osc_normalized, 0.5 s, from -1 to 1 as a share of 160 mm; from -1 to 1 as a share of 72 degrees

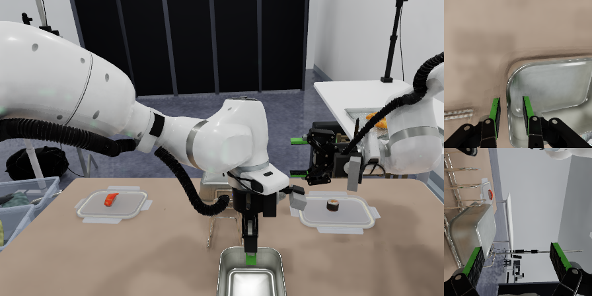R 596 -185 182, 6 100 -2, 1 2 100, 90. L 399 -75 42, -18 1 -98, -98 3 18, 35. Camera -138 -65 557, 90 7 -42, 5 -100 -5

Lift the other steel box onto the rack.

[-0.042, -0.013, 0.053, 0.013, 0.000, -0.004, -1.00, 0.000, 0.000, 0.000, 0.000, 0.000, 0.000, 0.23]
